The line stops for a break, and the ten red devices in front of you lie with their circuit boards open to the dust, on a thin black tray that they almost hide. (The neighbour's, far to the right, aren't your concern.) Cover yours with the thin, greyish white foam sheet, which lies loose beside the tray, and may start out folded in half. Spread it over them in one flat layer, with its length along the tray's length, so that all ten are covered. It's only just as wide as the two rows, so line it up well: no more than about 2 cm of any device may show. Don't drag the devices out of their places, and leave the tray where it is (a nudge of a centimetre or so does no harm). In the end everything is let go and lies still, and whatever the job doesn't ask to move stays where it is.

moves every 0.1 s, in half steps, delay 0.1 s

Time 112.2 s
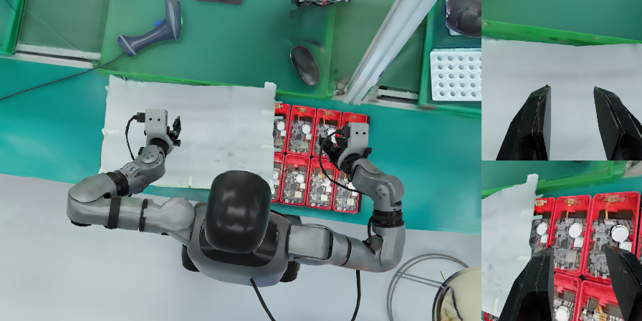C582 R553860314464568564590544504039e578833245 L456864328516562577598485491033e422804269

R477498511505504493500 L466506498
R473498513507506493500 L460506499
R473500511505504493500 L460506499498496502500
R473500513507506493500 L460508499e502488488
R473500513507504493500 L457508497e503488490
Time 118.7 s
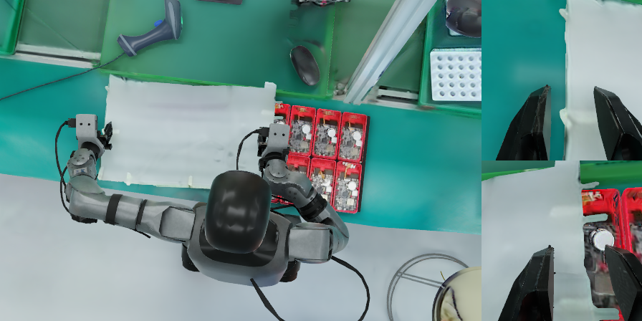C582 R521877322498563578599512493039e555855257 L411884329510564576599490495033e421814272

R500514498 L500512500
R500514498 L502514500
R502516498 L502512498e497516490
R502516498 L502512498e496516486
R502512498 L503502506
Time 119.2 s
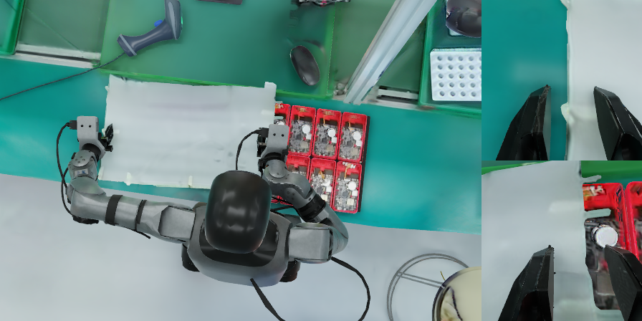C582 R521879322498563578599512493039e554855257 L411887328511565575599490495033e421817272

R502508498 L505498511
R502506498 L503500506
R502506498
R502504498
hold
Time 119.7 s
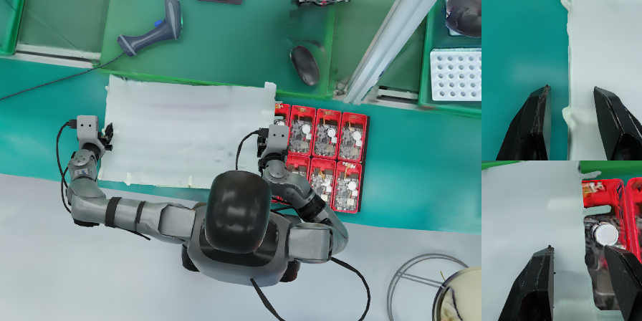C582 R521880322498563577599511493039e554855256 L411887329511564576599490494033e421818271

hold
hold
hold
hold
R500500500500500500462 L500500500502500500467
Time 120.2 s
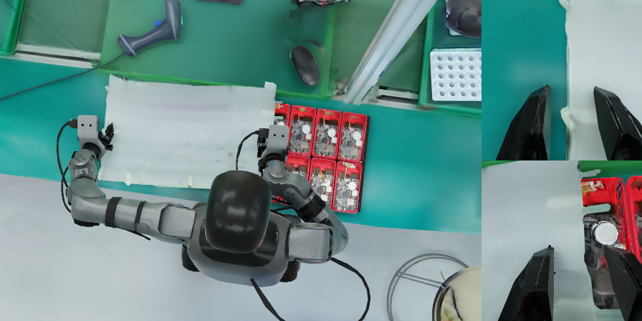C582 R521880322498563577599512493039e554855256 L412887329511565575599490494033e421818271

R500500500500500500462 L500500500502500500467
R500500500500500500477 L500498500502500500481
R500500500500500500492 L498500498500500500492
R500500500500500500492 L500500498500498500492
R500500500500500500492 L500500500500500500492
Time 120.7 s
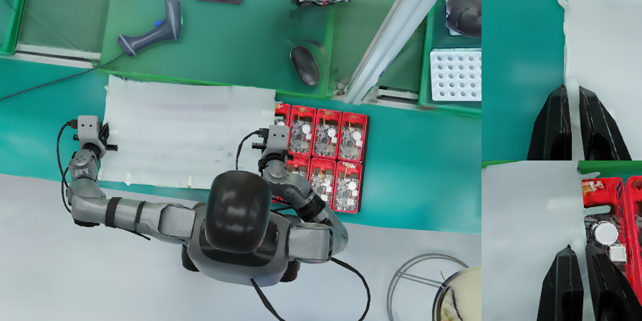C582 R521880322498563577599512493009e554855256 L412887329511564576599490494008e421818270

hold
hold
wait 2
Le495512474
Le494528450
L501494508e496544438
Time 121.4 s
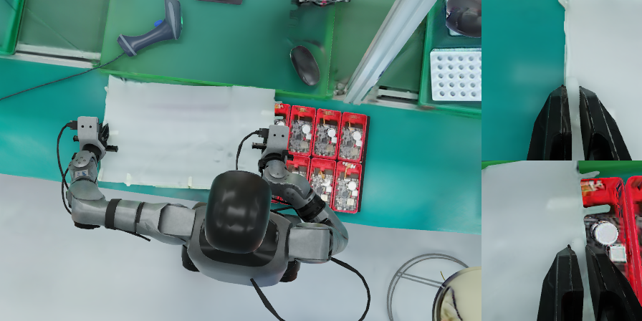C582 R521880322498563577599512493009e554855256 L411887328511564576599490494008e421821268

L501494508e505556441
L494496501e511562444
L487496494497500506492e520564453
L480502484495496509492e523564459
L473502481495494509492
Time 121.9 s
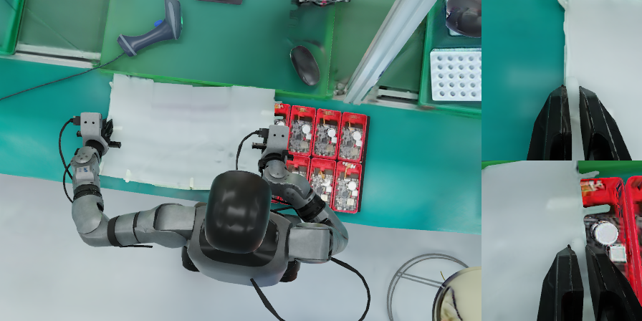C582 R521880322498563577599512493009e554855256 L414886331515562577599488491008e422831259

L471506481495492507492
L480508482496492502492
L488508487498492500492
L491504491
L494500497
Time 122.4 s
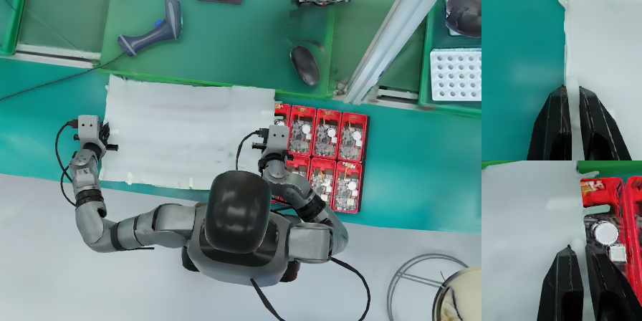C582 R521880322498563577599512493009e554855256 L412887329511564576599490494008e424835256

L496498499
hold
hold
hold
hold
